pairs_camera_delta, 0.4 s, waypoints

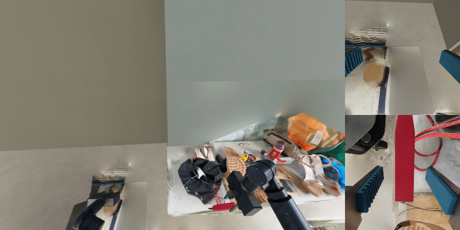R 294 461 610, -26 84 49, -9 -52 85, 51. L -416 535 833, 0 19 98, 100 -3 1, 91. Base. Camera 758, 0 -85 -53

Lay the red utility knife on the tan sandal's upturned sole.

R: position x=+2 y=+17 z=+11 rotation rx=-0.1 ry=+0.1 rz=+0.2 grip=+1 | L: position x=+0 y=+0 z=+0 | base forward=+0 left=+0 turn_left=+0.0
